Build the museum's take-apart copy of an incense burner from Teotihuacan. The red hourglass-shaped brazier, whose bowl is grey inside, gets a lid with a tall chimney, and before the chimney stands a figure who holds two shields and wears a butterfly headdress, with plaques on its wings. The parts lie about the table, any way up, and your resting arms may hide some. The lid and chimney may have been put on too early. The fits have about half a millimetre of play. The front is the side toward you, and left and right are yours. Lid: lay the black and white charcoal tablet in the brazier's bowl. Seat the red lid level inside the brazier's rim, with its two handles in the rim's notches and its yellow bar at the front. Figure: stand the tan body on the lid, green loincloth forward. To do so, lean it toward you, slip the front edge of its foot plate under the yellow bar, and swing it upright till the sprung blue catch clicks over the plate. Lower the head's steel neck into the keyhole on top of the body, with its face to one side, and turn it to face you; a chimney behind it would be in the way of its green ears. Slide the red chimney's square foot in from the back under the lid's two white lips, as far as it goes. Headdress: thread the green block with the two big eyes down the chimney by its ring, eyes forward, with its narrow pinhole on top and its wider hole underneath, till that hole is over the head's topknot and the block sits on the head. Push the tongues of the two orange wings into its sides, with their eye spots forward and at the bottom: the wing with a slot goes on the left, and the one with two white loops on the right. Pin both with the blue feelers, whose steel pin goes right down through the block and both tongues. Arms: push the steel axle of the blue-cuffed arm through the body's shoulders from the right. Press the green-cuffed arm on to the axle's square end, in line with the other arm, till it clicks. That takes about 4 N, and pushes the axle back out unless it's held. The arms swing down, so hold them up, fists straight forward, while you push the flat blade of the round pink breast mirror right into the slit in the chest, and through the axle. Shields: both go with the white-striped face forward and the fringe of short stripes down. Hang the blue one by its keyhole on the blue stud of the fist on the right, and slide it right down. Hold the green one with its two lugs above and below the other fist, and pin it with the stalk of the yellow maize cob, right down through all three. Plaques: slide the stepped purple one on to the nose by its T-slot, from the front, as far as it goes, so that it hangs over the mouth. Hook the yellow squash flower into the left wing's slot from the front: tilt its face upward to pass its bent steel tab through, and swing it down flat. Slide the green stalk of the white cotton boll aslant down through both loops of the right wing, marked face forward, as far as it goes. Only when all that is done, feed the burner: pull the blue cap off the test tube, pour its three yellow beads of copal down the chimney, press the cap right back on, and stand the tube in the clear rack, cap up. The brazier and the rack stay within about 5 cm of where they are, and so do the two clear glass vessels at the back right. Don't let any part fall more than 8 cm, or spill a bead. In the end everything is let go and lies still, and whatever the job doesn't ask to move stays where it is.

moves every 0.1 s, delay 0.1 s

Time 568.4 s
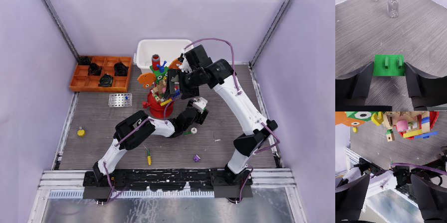C560 R508661361444576534583548528087 L548721380563523574576500435062

L500505500
L500506499
L499506499
L499507499
L506507481493508499490
L513507463486515496490
L513501438478523494490
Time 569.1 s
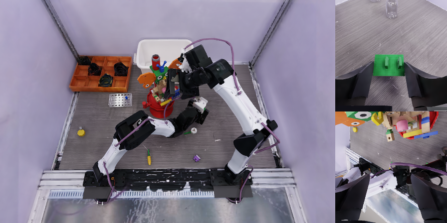C560 R508661361444576534583548528086 L550721379567523571573496432062

L507494419473529493490
L497484404469531494490
L494473397468532492490
L486474395467531494490
L477482394466530497490
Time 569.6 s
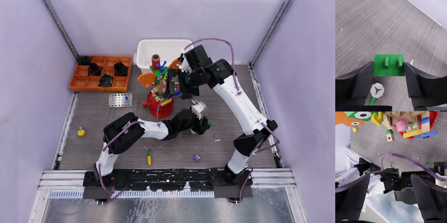C560 R508661361444576534583548528087 L550714351588531537546466418062

L468491396465529501490
L462494397465529503490
L457486402462527502490
L455478407459524500490
L446470443457509493490
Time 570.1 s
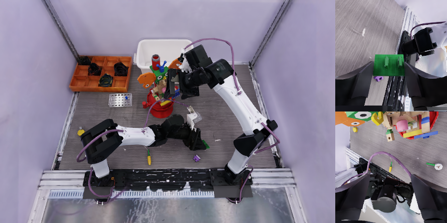C560 R508661361444576534583548528087 L539705320594533496520434428062

L439466478457494489490
L432468512457481485490
L433466537459472481490
L435471540465473480490
L436478536469477481490
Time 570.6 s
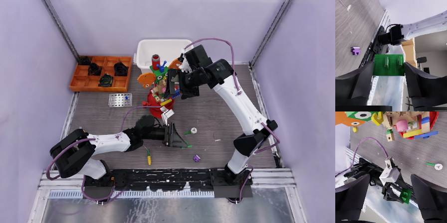C560 R508661361444576534583548528087 L514694325599515507516406471062

L450484539478484485490
L463489544485489490490
L478493543491496494490
L486498541494500498490
L491497539497501498490
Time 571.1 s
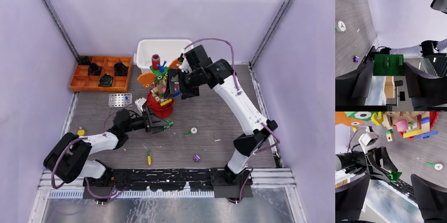C560 R508661361444576534583548528087 L499689346596505527507401493062

L490497538
L490502531499502500490
L490505527498502501490
L491504519
L491505515498502501490
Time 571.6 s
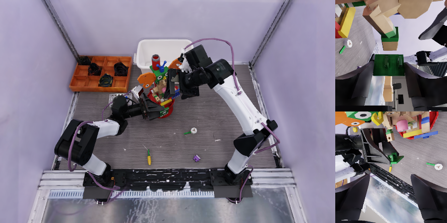C560 R508661361444576534583548528087 L495687360596503529505400492062

L491505513
L492507512497500501490
R490500509506508503500 L496507507497501501490
R480500519512517506500 L499508502497501502490
R473520500511519506500 L501507499497502502490
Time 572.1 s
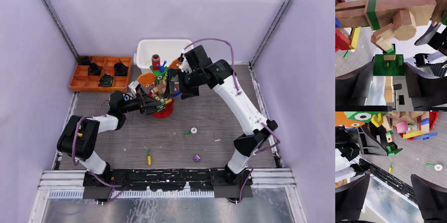C560 R507664363446575538584547525087 L492686366596502529505401491062

R468532478510517507500 L501507499497501501490
R476536464505511505500 L501508499497501502490
R485530467503507504500 L500509499496501502490
R491510489504507504500 L500508498496501502490
R494502500503506504500 L501507499497501501490
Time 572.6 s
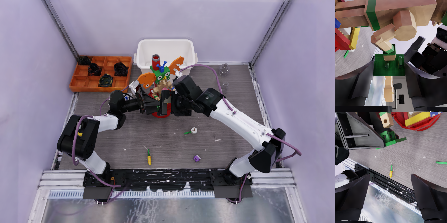C560 R501679349450574545586546520086 L492686366596503528505400492062

R494495505503505503500 L500505500
R494496502502503502500 L500503500
R496498500
R496498499
R497499499
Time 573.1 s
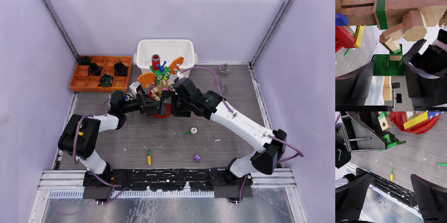C560 R500679351450572548586547519086 L492688366596504528506400494062

hold
hold
hold
hold
hold
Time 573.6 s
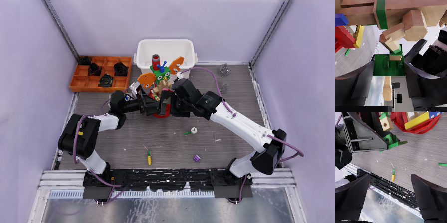C560 R499678351450572549586548518086 L492688366596504528506400494062

L500499502
L500498504
L500498506
L499498508500500500490
L499499508
L498501507
L499503504
L500504503
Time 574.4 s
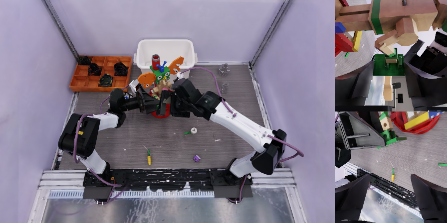C560 R499678351450572549586548518086 L492686368596503528505400492062

L500504502
L500503502
L500503502
L500503502
L500502502
hold
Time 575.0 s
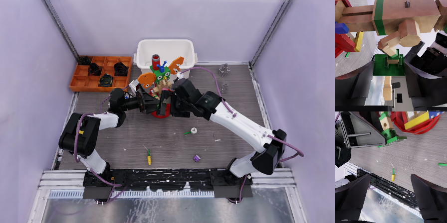C560 R499678351450572549586548518086 L492687368596504528506400494062

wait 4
L500500501
L500500502
L500500502
hold
hold
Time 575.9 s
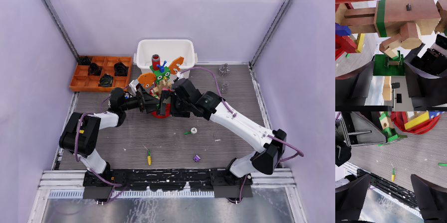C560 R499678351450572549586548518086 L492687369596504528506400494062

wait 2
L499500501
L499499502
L498499503
L498499503
L499500502
hold
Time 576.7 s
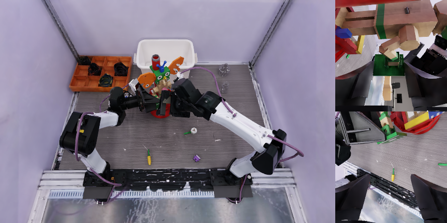C560 R499678351450572549586548518086 L491687370596504528506400494062

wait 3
L499500502
L498500504500499501490
L496500506
L495500507501498501490
L496501506
